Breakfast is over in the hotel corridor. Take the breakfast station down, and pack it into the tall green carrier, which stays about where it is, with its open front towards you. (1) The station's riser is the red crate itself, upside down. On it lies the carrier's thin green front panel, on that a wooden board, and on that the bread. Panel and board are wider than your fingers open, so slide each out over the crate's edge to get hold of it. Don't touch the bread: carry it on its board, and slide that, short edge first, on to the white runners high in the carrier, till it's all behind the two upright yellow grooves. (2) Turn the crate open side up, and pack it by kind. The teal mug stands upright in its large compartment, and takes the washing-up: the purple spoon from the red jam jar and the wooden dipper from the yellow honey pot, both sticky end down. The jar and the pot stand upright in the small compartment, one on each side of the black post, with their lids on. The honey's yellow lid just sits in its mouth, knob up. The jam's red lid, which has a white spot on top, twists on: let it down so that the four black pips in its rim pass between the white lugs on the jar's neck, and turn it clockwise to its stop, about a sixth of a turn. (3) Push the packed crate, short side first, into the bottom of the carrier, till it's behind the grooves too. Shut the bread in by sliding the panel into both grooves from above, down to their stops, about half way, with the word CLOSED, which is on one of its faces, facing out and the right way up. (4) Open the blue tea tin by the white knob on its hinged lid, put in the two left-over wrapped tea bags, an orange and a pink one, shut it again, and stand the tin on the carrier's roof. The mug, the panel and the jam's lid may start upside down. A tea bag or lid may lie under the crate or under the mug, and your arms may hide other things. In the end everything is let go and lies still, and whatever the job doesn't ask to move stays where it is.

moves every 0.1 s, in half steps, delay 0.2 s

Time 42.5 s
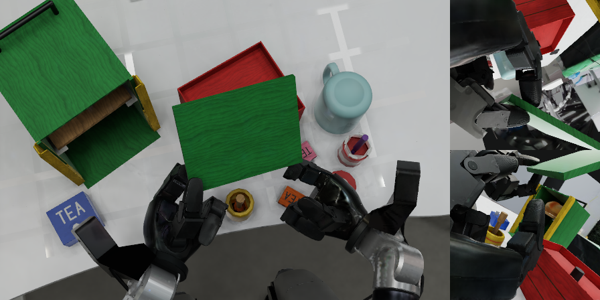C576 R523698282432427504462539584038e549696226 L487684284551432553513445417008e471693207

R492502499497508516500 L514536480530514502495
R496502499498506510500 L517552475532516504495
L511534484518510501495
L507518493508504501495
L502502498
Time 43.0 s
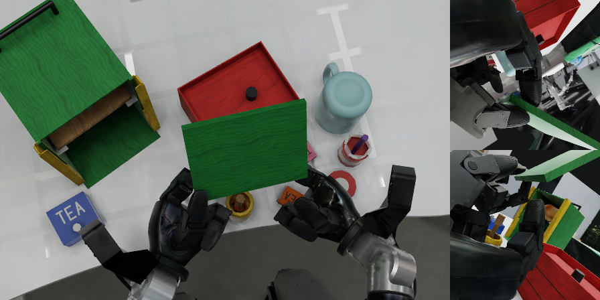C576 R522698282437423506462537585038e549696226 L489690282555426538506458410008e471694207

hold
hold
hold
hold
Re506500499 Le500500500
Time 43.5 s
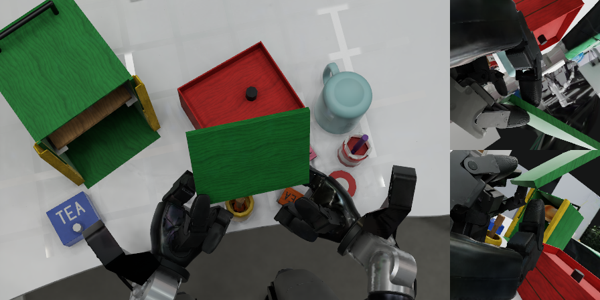C576 R522698282437422506462537585038e549696225 L489691281555425536505460409008e471694208

Re510500500 Le500500500
R489488504
R487486504e500500500 Le500500500
R480474508500500502500
R485480505e500500502 Le500500500
